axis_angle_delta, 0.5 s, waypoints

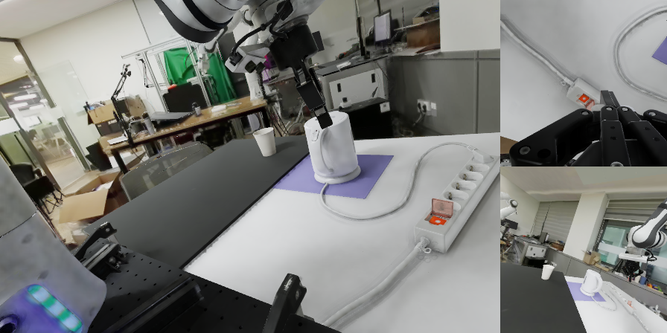R 456 -216 249, -3 -24 -97, 94 33 -11, 0. Camera 5 -420 382, 69 64 -35, 57 -77 -28

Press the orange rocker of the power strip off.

position: 2.4 -16.0 -14.2; rotation: -0.12 -0.20 -0.97 34.1; gripper: 0.0
